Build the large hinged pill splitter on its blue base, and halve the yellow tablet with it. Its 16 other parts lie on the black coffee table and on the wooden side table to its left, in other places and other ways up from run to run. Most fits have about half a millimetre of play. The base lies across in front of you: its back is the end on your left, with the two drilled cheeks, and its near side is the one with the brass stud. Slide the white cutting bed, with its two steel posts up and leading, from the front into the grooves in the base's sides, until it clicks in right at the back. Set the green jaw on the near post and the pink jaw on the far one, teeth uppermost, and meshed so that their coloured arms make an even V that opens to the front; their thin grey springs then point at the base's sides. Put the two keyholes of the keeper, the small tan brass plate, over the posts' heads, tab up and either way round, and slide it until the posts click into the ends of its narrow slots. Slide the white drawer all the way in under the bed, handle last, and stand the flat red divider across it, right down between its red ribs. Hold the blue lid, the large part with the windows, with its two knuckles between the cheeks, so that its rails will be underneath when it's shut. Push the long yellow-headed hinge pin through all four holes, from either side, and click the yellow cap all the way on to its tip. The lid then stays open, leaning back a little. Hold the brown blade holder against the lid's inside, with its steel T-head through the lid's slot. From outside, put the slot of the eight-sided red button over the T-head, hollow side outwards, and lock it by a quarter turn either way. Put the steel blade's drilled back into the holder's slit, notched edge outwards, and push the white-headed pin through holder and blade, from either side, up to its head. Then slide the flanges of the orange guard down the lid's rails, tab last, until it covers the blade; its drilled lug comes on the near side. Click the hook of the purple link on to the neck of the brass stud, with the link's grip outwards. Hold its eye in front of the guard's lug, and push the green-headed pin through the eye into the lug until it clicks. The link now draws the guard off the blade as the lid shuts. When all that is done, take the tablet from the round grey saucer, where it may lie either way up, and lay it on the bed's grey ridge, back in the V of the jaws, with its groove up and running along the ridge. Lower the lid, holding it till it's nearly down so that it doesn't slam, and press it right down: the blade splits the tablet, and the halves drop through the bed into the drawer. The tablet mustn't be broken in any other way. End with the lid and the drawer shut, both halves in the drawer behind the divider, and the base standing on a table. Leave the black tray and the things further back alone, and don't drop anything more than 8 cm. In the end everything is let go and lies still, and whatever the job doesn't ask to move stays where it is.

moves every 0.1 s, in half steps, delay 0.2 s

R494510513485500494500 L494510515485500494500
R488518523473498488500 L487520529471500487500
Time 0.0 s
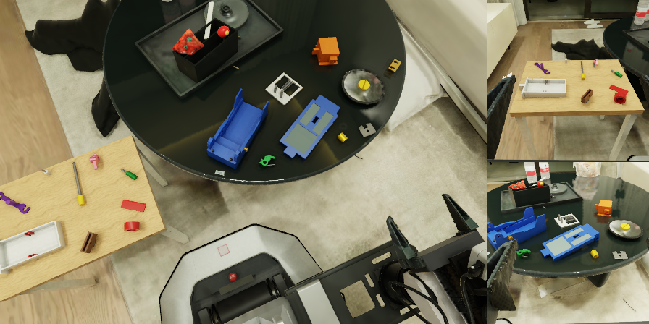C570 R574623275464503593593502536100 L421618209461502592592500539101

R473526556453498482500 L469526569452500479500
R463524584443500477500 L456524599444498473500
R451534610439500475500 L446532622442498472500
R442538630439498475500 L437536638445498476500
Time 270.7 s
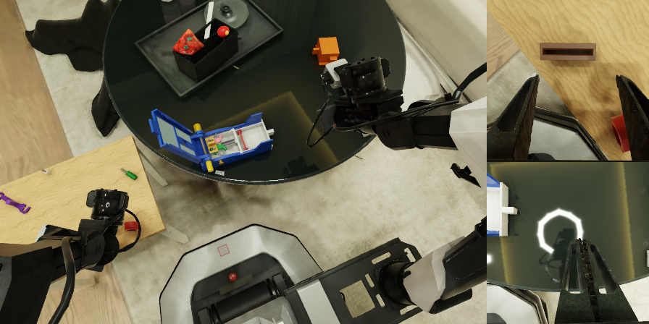C570 R549649335478581555593500537000 L417676265453587512523499597063

L497494497507488490468
L493488495514474482468
L486482492524458471481
L483478490532448462500
L480478487533442460500
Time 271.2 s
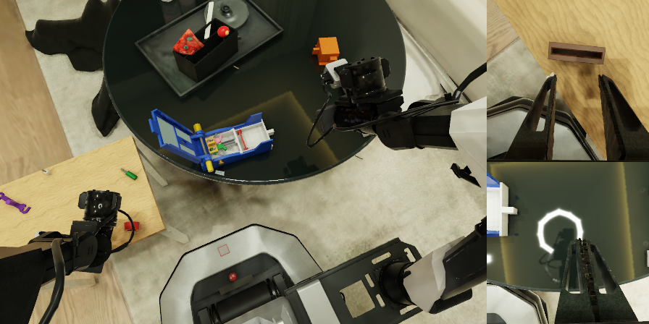C570 R549649335478581555593500537000 L417676263459591512510492599034

L480480485531440459500
L482482487529442458500
L482482487528442458500
L483482488526442457500
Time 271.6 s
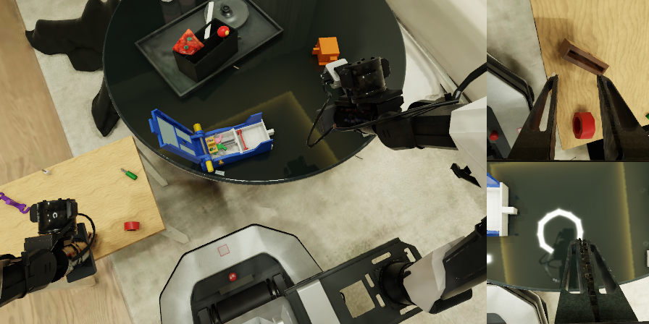C570 R549649335478581555593500537000 L414673261481596520464474590032

L483482488526444457500
L485482489527444455500
L486482487525444454500
L486486487522448455500
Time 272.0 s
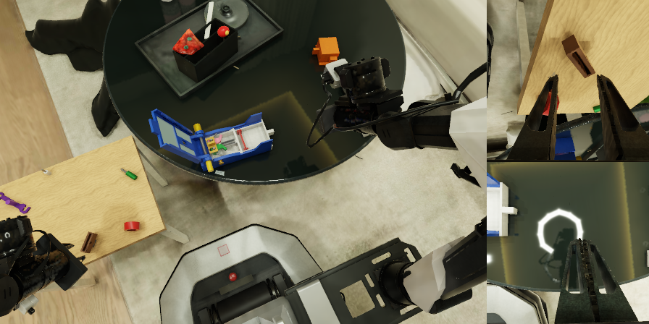C570 R549649335478581555593500537000 L411669259503593537420480556032

L485490489522450455500
L495506498512472473500
L503522508504492491500
L509518510
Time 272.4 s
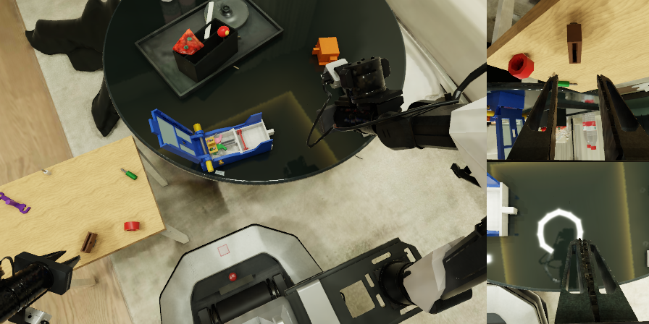C570 R549649335478581555593500537000 L409667258514584552403500525032

L508510501
L504502500
L504500502
L504498502
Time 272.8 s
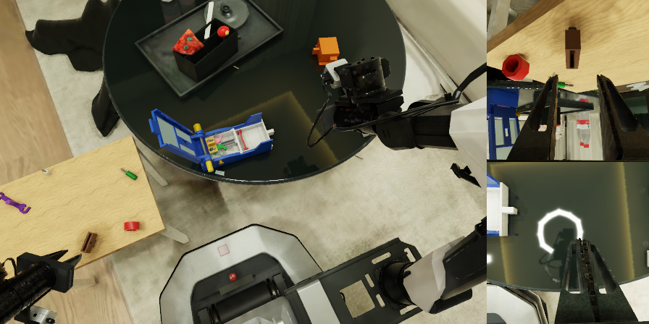C570 R549649335478581555593500537000 L409670259514584553403500525032

L504498502
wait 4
L501512507
L502522514
L502528514
L501520507
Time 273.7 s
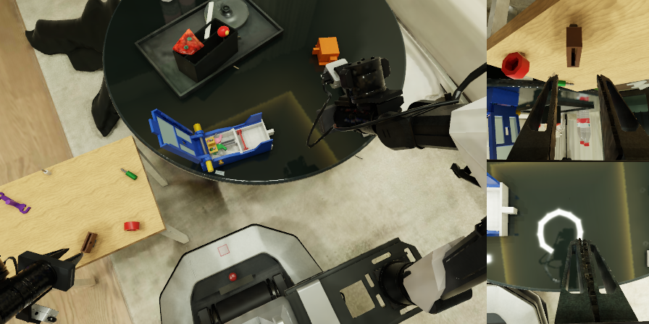C570 R549649335478581555593500537000 L410670260515583554403501526032

L501514507
L501514507
L501516507498500499500
L502516505
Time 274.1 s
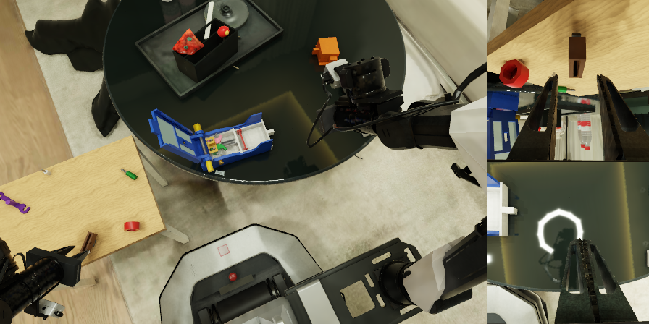C570 R549649335478581555593500537000 L411674262516583553403502526032

L501514507
L501516507
L500512504
L499506502
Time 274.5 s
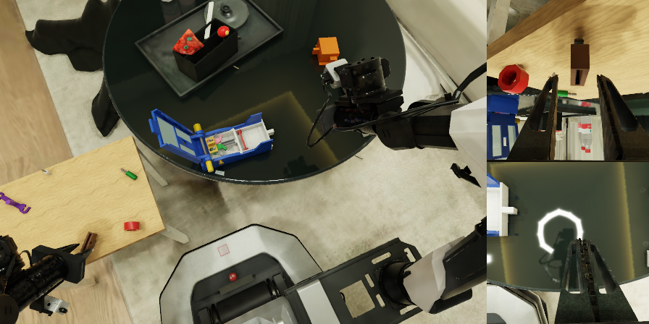C570 R549649335478581555593500537000 L411676263516583553403502526032

hold
hold
hold
L497502501500500500473
L498502499500500500473
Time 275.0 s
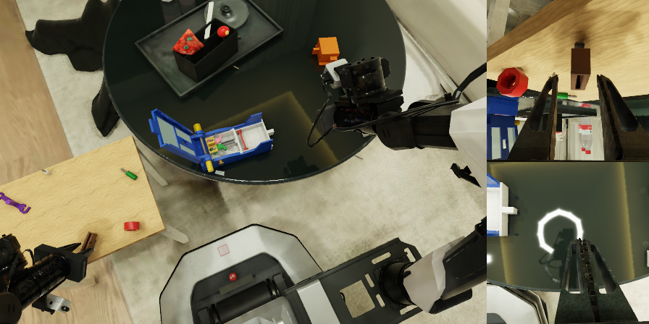C570 R549649335478581555593500537000 L411677263516584553403502526032

L498502499500500500486
L500500500500500500492
L500500500498500499492
L500500500498500499492
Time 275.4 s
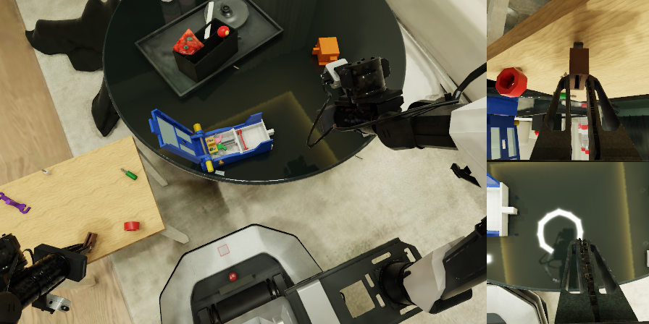C570 R549649335478581555593500537000 L411677264516583553403502526014

hold
hold
hold
hold
